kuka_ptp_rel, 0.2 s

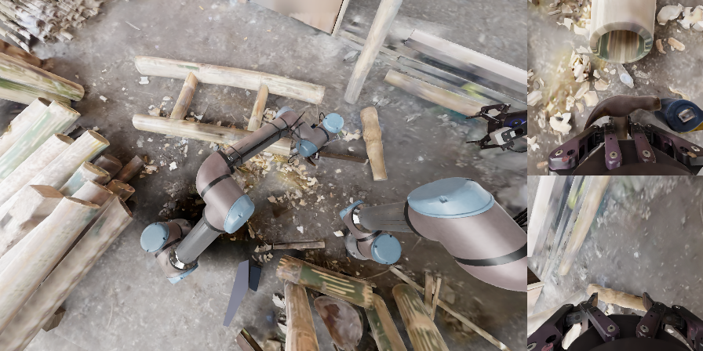R joints 34 -90 91 -94 -70 206, 466 -761 325, 31 17 -94, -94 -12 -33, 88. L joints -138 -144 -48 -78 90 -311, 458 -229 54, -1 0 -100, 99 -10 -1, 28. Camera 82 7 969, 25 3 -97, 5 -100 -2

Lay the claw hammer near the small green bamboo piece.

L: PTP_REL {A1 0.00, A2 0.04, A3 0.19, A4 -0.23, A5 0.00, A6 -0.01}
L: GRIP(0.5)
